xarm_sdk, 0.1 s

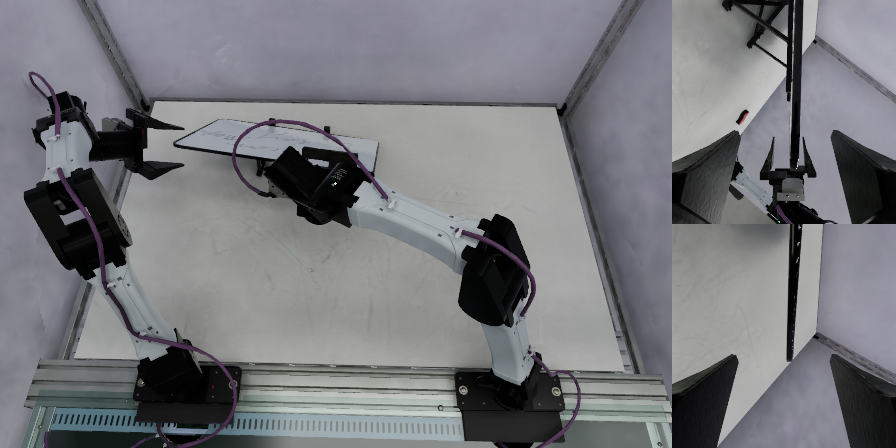R 355 6 215, 77 -6 -63, 63 -9 77, 77. L 446 368 193, 52 -68 -52, 62 -13 78, 74. Camera -174 14 960, 50 2 -87, 2 -100 0
right.set_servo_cartesian([355.3, 6.4, 215.4, 129.3, -1.9, 84.0])
right.set_gripper_position(751)
left.set_servo_cartesian([445.9, 367.8, 193.1, 123.9, 20.7, 50.9])
left.set_gripper_position(720)

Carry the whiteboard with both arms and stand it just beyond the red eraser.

right.set_servo_cartesian([354.8, 9.4, 217.2, 127.4, -2.0, 83.6])
right.set_gripper_position(761)
left.set_servo_cartesian([444.7, 361.8, 202.0, 122.0, 21.1, 49.2])
left.set_gripper_position(723)
